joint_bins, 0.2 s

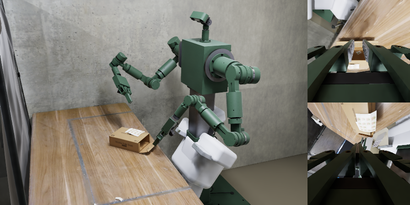R joints 144 -97 88 72 64 -106 -89, 456 -103 237, -9 88 -47, -82 -34 -47, 0. L joints -97 -66 157 -134 -2 83 154, 377 170 62, 37 -40 -84, 73 68 1, 22. Camera 937 1681 897, -32 -88 -34, -94 34 0

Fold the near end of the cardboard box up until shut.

128 128 128 128 128 128 128 0 135 132 127 129 132 121 129 67
